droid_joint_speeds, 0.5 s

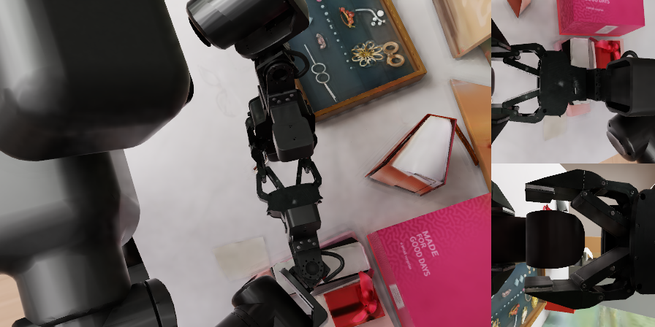R joints 16 -25 22 -95 -11 -18 60, 278 -20 180, 9 99 -12, 100 -9 2, 49. L joints -47 33 -71 -134 34 78 -27, 275 -43 232, -4 -49 -87, -100 9 -1, 65. Camera 155 -214 1190, 6 18 -98, 95 -31 0

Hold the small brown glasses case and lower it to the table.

[0.00, 0.00, 0.00, 0.00, 0.00, 0.00, 0.00, 0.96, -0.07, 0.14, 0.21, -0.20, 0.16, 0.13, -0.09, 0.38]
